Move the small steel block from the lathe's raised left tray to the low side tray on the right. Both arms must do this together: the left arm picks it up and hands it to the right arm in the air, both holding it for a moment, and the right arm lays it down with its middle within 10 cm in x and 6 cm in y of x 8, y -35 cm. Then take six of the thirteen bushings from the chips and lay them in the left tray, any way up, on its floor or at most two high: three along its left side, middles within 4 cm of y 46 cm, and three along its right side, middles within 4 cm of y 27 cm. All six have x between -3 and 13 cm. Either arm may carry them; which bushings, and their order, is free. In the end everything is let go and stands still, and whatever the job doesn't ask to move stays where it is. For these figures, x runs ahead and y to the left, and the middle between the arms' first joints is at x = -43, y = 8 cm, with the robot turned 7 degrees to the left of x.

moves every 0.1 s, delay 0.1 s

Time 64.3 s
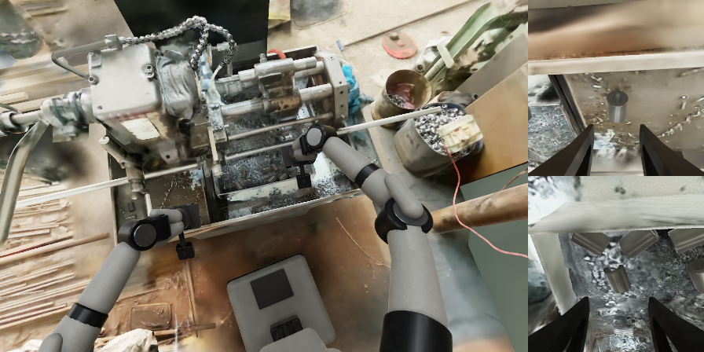C574 R528727331506599515402508484047e567635266 L442708281495596529401500484036e418625195

R501519502500500500495 L500515505
R499518500 L503516505
R499514501 L502514505
R499512501 L502511505
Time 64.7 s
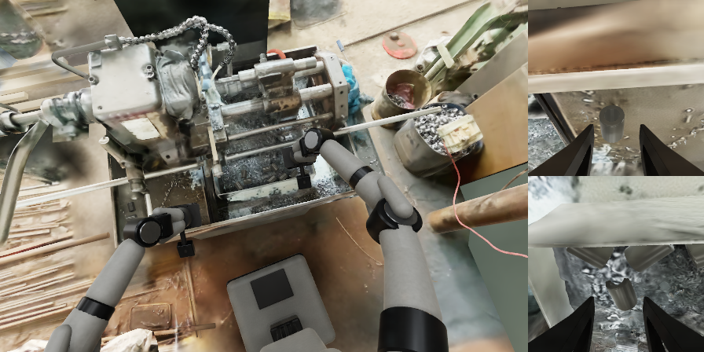C574 R529734332507599515402509484039e564639266 L441715283494596528401498485036e419629198

R500510501 L502508505
R499509501 L502507505
R499506500500500500462 L502504504501501499464
R498504500500500500462 L501502503501501499464
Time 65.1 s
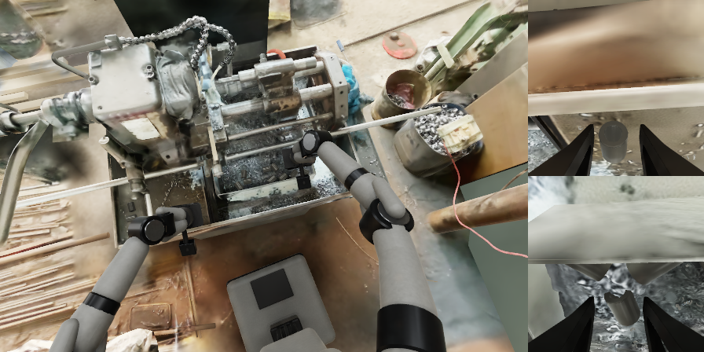C574 R529738332507599515402509484032e561642266 L441719284494596528401498485029e420632199

R501502501500500500475 L498501501500500500478
R504501501500500500482 L496498502500499499481
R503491499500500500482 L496489498500499500481
R501482497500500500482 L499480493500500500481
